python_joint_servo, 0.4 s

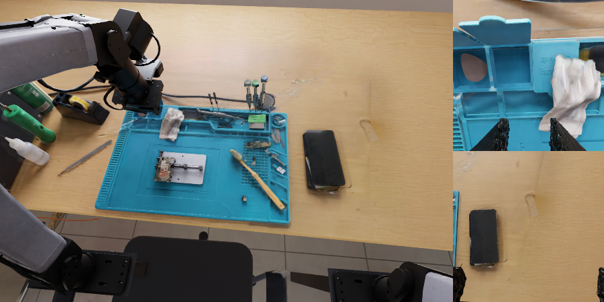R joints -14 77 99 -85 -7 -12, 270 -354 309, 47 1 -88, 0 -100 -2, 94. L joints -14 108 79 -52 -1 -10, 373 221 68, 16 -2 -99, -8 -100 0, 32. Camera 31 -9 557, 43 6 -90, 7 -100 -3
right.servo_j([-0.242, 1.335, 1.723, -1.484, -0.118, -0.212])
right.gripper.move(0.094)
left.servo_j([-0.245, 1.877, 1.385, -0.910, -0.025, -0.177])
left.gripper.move(0.032)

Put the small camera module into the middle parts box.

left.servo_j([-0.451, 1.851, 1.389, -0.979, -0.040, -0.394])
